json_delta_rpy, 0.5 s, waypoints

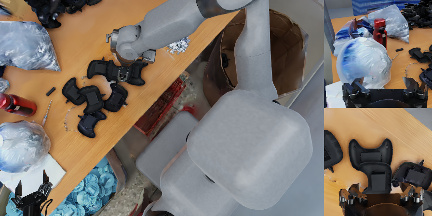R 478 -76 87, 19 14 -97, -56 83 1, 87. L 414 436 173, 75 -33 -58, -39 -92 2, 88. Camera 130 64 1108, 11 -13 -99, -74 -67 0

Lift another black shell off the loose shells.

{"right": {"position": {"x": 3.4, "y": 1.9, "z": -55.0}, "rotation": {"roll": 0.8, "pitch": -2.1, "yaw": 0.0}, "grip": 1.00}}
